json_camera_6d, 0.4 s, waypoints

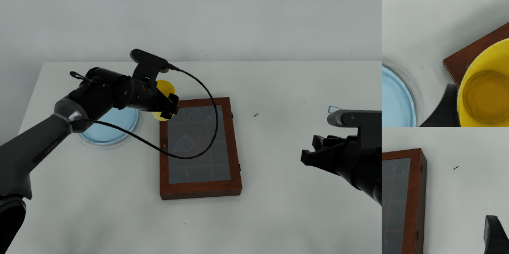R 247 27 550, -9 -31 95, 100 2 10, 20. L -73 -63 714, 29 2 96, 88 38 -27, 71. Camera 740, -4 -49 -87
{"right": {"position": [0.247, 0.027, 0.550], "rotation": [0.046, -0.952, -0.304, 0.995, 0.017, 0.095], "gripper": 0.020}, "left": {"position": [-0.073, -0.063, 0.714], "rotation": [0.374, -0.923, -0.092, 0.882, 0.385, -0.271], "gripper": 0.071}}

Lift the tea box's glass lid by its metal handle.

{"right": {"position": [0.096, -0.009, 0.611], "rotation": [-0.008, -0.997, -0.076, 0.998, -0.014, 0.067], "gripper": 0.020}, "left": {"position": [-0.188, -0.083, 0.739], "rotation": [0.167, -0.985, -0.038, 0.974, 0.171, -0.146], "gripper": 0.066}}
